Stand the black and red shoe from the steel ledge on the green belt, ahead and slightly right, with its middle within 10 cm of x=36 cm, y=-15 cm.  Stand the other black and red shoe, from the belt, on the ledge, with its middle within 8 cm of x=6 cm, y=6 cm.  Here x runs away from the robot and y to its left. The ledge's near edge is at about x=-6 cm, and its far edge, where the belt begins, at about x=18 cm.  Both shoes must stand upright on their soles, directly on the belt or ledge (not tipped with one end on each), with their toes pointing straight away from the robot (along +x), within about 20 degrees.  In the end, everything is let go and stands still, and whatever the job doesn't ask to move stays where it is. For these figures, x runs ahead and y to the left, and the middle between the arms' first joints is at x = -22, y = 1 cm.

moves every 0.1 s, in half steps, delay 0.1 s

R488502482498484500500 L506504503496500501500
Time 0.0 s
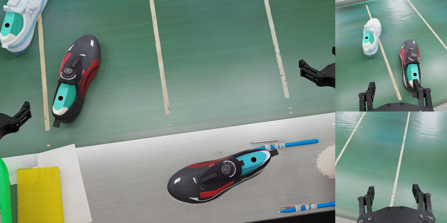C575 R584707336468556576592500538073e596700212 L422710312512557581599499487073e432698186

R475506462496468497500 L511508508490502501500
R479512452495464495500 L514508512488504502500
R479512452493464495500 L512508512487504504500
R478512454493464495500 L515510510488502502500
R476512454495462493500 L514510512488502502500
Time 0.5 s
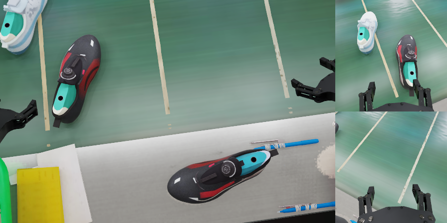C575 R578707328451559565580501560073e607695210 L425712313512564576599499485073e429697191

R474514454495462493500 L514510512487504504500
R474514454495462495500e569450500 L512510512487504504500
R475514452495462495500e572444505 L512510512487502504500
R479520450495462491500 L507514507485502506500e411434515
R473516450495462493500 L505518507485502508500e426438525
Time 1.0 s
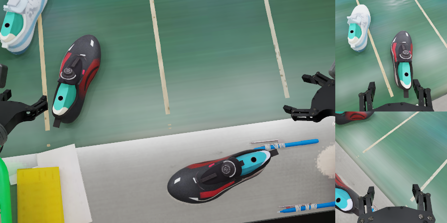C575 R570710315434563540552500585073e623684211 L430714316514572568598497482073e420691198

R474512454497462493500e547450521 L505518509485502508500
R474510456497462493500e551442524 L509514509487502506500
R479518452497462490500 L508512511487502506500
R475516452497462492500 L509514509487504504500
R474512454499462494500e527456534 L506514511487504506500
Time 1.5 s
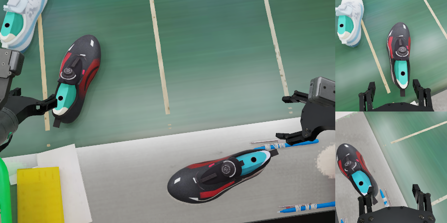C575 R563712302428568514520500598073e632674216 L434718318513580558598499481073e408680206

R474512456499462494500e529452537 L506514511487502506500
R478516454499462492500 L506514511487502506500
R478512458501466494500 L507514509489502504500
R481510467501472494500e509474532 L505512509491502505500
R484508473501476496500e511468532 L503510507492500503500e492476527
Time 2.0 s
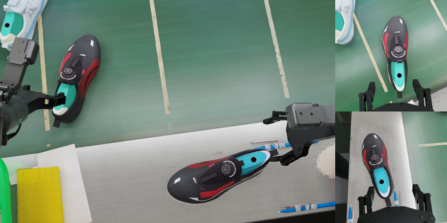C575 R557715292430571493490500599073e635668223 L437722321512586550598499478073e405673214

R494506485501486496500 L497504504
R494504489500490498500 L493504505497500504500
R494506487500488498500 L497506504
R490506486500488498500e507474521 L504508503496500501500e490474515
R492504489500490498500e511466522 L508506503e487468518
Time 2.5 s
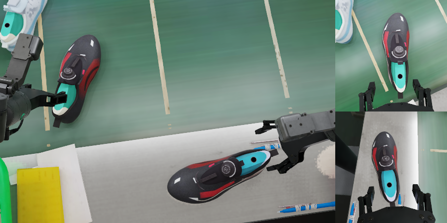C575 R553717286434573483474500597073e636664229 L438724322511588546598499478073e404670219

R499504490501490496500 L491504505495500503500
R494504489500490498500 L495504503
R492504487500490500500 L502504502496500501500
R493502491500492500500e506474515 L508504501e492474513
R497502495e508472513 L506502503e489472508
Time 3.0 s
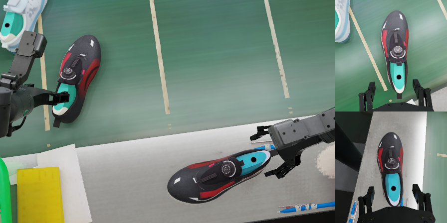C575 R552718283436574477466500594073e637661232 L439725322510590543597499478073e403666222

R506502503 L488500500
L492500501
L494500499
L494500499
L494500499
L494500499
L496500499
L496500499
L496500499
L496500499
L496500499
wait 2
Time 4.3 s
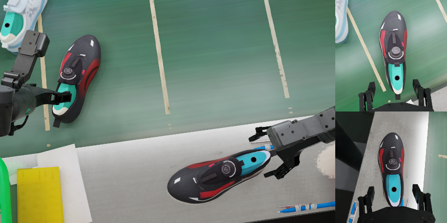C575 R552718283437574477465500594073e638658234 L439725322510590543597500477073e402663223

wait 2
R492518499 L507518507504502499500
R482536497 L516536513508502499500
R475548492 L521558511507502497500
R475556490e490512511 L525568512507504497500e507508507
R479554491e492506511 L521566511e508506511
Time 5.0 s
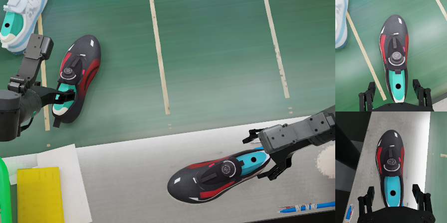C575 R550724284438575477465500594073e636661234 L440730325510587548597501477073e402665222

R485548494 L515558510502502498500
R486538496 L514544512
R487534494 L511542506
R491526495 L512532504
R493520495e499496508 L512524504
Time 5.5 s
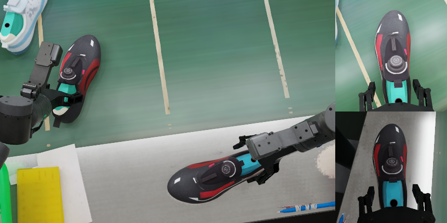C575 R546735282438575477465500594073e634664236 L442743328511586550597501476073e404667225

R494510497500502502460e501492508 L512514502500502498460
R500502500500502500460 L512508500500502498460
R500498500500500500460 L508504497500502498460
R498498500500500500460 L506504499500502500460
R498498500500500500464 L506504499500500500462
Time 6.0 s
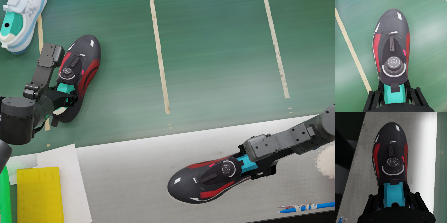C575 R545738282437574477466500594037e634664237 L442745329512586550597500476038e405668225

R498498500500500500464 L506502499500500500463
R498498500500500500464 L506502499500502500463
R498490500 L506488499
R498480500 L506474499
R496470499 L506450503
